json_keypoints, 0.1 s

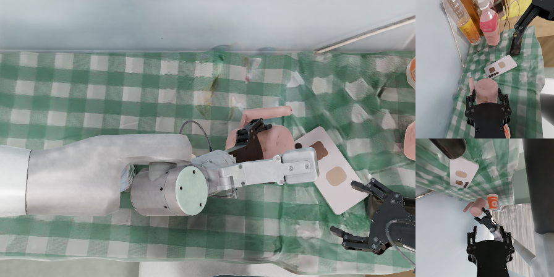R 206 -158 200, 42 76 -50, -88 48 0, 69. L 314 -45 138, 38 -59 -71, -92 -19 -33, 67. Camera 124 55 928, 26 0 -97, -1 -100 0
{"right": {"points": [155.8, -249.5, 259.7, 244.5, -179.7, 199.5, 166.7, -137.0, 199.7]}, "left": {"points": [267.9, 25.5, 222.9, 273.7, -53.8, 123.2, 353.6, -37.1, 152.1]}}

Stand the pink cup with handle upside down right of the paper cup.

{"right": {"points": [155.8, -249.4, 259.8, 245.0, -179.9, 199.6, 166.1, -136.6, 199.8]}, "left": {"points": [237.2, 37.8, 204.3, 265.6, -48.6, 122.7, 307.9, -34.9, 136.1]}}
